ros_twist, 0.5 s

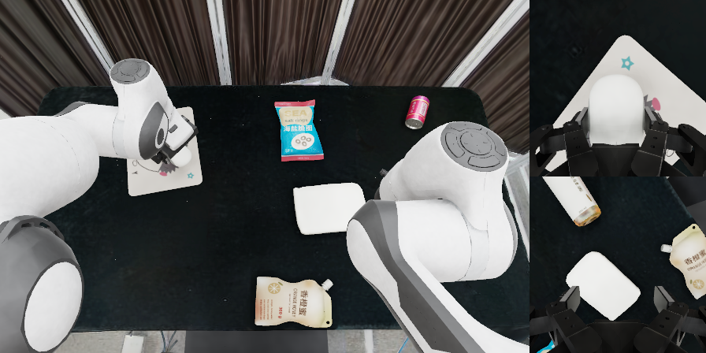R 406 -224 222, 0 0 -100, -79 61 0, 85. L 611 250 63, 0 0 -100, -80 60 0, 57. Camera 236 -2 864, 36 1 -93, 5 -100 1

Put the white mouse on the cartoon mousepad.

right_twist: {linear: {x: 0.000, y: 0.000, z: 0.000}, angular: {x: 0.00, y: 0.00, z: 0.00}}
right_gripper: {position: 0.085}
left_twist: {linear: {x: 0.037, y: 0.075, z: -0.033}, angular: {x: 0.00, y: 0.00, z: 0.00}}
left_gripper: {position: 0.017}
